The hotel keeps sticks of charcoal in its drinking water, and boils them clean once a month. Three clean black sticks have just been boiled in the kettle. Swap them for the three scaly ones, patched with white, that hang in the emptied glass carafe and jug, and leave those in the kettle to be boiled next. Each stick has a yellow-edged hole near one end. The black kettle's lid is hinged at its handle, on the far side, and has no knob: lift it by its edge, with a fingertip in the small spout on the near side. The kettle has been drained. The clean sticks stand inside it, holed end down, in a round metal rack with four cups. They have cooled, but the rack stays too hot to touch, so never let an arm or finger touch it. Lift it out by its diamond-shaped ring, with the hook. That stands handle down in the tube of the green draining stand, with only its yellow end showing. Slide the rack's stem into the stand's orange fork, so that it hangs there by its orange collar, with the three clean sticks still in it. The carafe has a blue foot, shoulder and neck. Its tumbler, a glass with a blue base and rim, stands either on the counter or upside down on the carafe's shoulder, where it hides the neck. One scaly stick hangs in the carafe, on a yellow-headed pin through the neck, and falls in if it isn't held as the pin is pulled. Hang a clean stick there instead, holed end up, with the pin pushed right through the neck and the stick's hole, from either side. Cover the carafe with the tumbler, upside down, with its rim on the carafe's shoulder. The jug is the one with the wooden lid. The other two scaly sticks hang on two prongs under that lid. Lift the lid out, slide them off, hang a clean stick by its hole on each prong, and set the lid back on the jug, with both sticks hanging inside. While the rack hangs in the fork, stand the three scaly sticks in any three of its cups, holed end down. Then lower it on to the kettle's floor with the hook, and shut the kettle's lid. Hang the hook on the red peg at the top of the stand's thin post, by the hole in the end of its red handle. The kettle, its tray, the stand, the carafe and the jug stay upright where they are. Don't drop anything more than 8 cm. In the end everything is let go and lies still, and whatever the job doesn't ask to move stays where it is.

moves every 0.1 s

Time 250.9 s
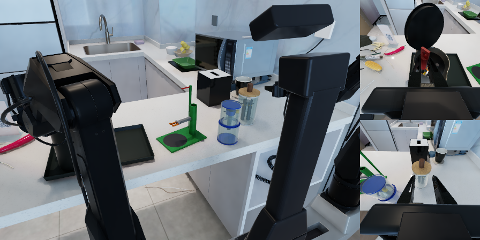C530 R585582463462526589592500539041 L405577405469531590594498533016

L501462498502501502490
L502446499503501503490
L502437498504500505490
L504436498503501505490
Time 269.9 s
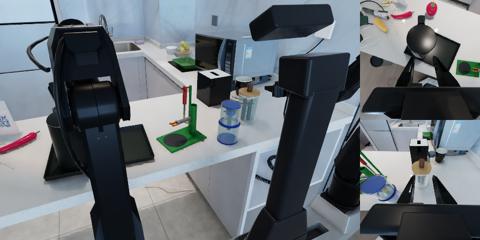C530 R585582463462526589592500539041 L425569398454573551573499568045

hold
hold
hold
hold
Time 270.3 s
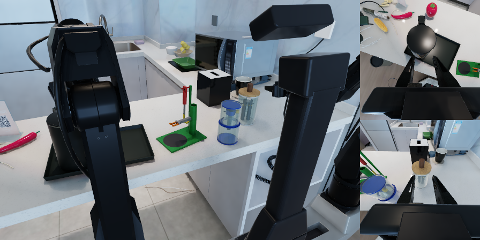C530 R585582463462526589592500539041 L425569398454573551573499568045

hold
hold
hold
hold
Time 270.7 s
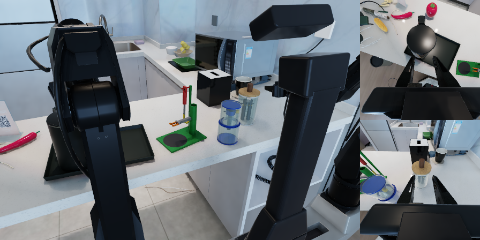C530 R585582463462526589592500539041 L425569398454573551573499568045

done
